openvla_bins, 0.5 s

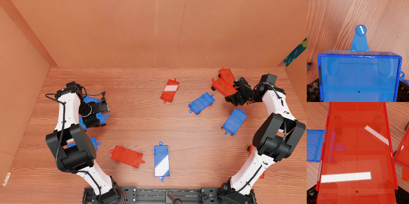R 433 -41 909, -43 -7 90, 77 -55 32, 70. L -289 88 841, 20 45 87, 37 79 -49, 71. Camera 890, -2 -48 -88

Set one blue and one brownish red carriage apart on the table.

74 144 121 127 105 87 154 92 157 159 125 133 137 154
